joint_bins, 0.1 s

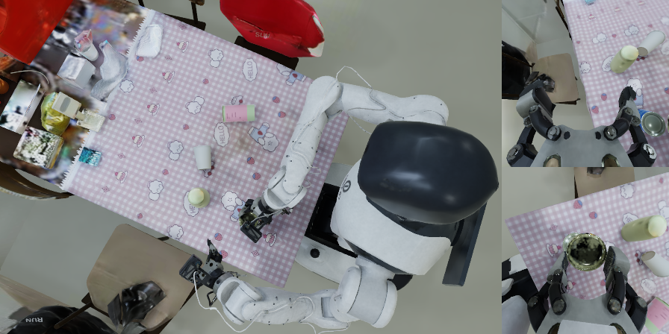R joints -17 -81 0 -100 -34 20 57, 339 181 166, 29 55 -78, 94 -32 12, 68. L joints 88 -74 -113 -117 58 -26 -63, 460 361 217, 80 -18 -57, -25 -97 -4, 120. Camera 328 175 1388, 6 -14 -99, -92 -38 -1

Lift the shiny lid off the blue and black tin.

128 138 126 122 122 119 115 58 128 128 128 128 128 128 128 255
